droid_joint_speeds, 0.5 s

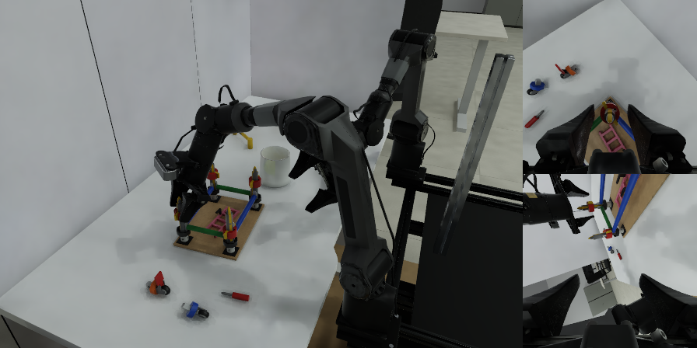R joints 75 104 -52 18 -27 88, 173 154 135, 40 84 -36, -34 -23 -91, 99. L joints -17 108 -83 29 62 -83, 416 280 97, 27 36 -90, 80 -60 0, 55. Camera -31 842 643, 34 -77 -55, -91 -41 0

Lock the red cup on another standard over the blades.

[0.00, 0.00, 0.00, 0.00, 0.00, 0.00, 0.00, 0.00, 0.00, 0.01, 0.01, 0.00, -0.01, 0.43]
